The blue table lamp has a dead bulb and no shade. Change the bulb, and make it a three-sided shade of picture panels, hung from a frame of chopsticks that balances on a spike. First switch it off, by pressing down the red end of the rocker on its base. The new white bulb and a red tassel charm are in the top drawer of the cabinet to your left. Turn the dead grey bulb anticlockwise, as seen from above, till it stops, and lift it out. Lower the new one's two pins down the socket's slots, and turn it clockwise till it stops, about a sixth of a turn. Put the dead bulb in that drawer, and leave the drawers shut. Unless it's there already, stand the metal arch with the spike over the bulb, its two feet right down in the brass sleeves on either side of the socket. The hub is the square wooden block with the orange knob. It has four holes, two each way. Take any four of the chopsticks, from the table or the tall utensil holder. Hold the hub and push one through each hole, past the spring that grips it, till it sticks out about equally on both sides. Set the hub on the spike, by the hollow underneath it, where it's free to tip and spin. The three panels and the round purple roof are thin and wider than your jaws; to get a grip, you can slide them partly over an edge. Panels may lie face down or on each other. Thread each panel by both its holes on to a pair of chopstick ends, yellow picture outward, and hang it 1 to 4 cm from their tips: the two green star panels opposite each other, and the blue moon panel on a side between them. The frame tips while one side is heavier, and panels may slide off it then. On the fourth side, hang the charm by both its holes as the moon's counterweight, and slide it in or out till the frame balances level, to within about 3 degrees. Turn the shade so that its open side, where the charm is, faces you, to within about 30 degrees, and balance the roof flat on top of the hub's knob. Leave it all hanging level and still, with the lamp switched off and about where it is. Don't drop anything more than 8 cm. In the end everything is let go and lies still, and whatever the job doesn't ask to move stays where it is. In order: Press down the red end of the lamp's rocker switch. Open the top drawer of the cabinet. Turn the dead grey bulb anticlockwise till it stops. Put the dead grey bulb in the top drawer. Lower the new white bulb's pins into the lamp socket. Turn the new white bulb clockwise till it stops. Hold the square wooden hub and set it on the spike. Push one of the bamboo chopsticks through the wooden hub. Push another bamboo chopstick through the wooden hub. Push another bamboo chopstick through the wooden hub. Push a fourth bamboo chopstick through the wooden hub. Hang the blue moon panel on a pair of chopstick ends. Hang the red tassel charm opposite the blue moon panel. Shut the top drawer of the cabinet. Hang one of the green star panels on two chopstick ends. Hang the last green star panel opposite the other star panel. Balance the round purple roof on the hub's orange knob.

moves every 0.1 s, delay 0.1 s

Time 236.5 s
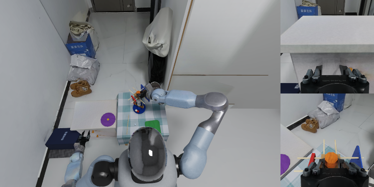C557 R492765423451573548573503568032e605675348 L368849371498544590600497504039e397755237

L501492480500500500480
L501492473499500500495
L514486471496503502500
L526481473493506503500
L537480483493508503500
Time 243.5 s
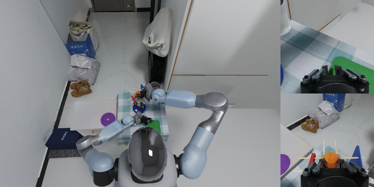C557 R492765423451573548573503568032e605675348 L527828388569567527549484415019e405760310

L499504499
L500503499
L500502499
L500502498
L500502498
L500502498
L500502498
L500502498
L500502498
L500502499
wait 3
L500503499
L500504499
L500504498
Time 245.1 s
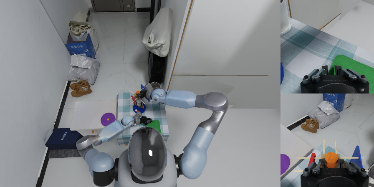C557 R492765423451573548573503568032e605675348 L527830388569567527550484415019e405760310

L501503498e497493507
L501502498e497492508
L498501501
L498500502
L498500502
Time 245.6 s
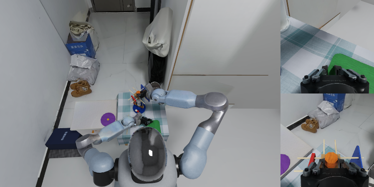C557 R492765423451573548573503568032e605675348 L528831386569567527549483415019e405759311

L498499502
L499499502
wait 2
L500499496
L501499492
L502500486
